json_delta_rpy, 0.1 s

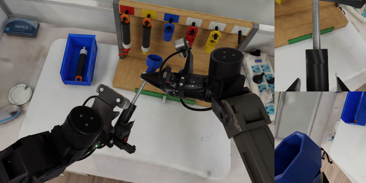R 387 28 298, 16 94 -30, 27 -33 -90, 26. L 288 68 254, 62 -44 -65, -41 -89 20, 45. Camera 120 1 817, 40 8 -91, 19 -98 0

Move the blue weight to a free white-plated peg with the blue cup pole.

{"right": {"grip": 0.00}, "left": {"grip": 0.01}}
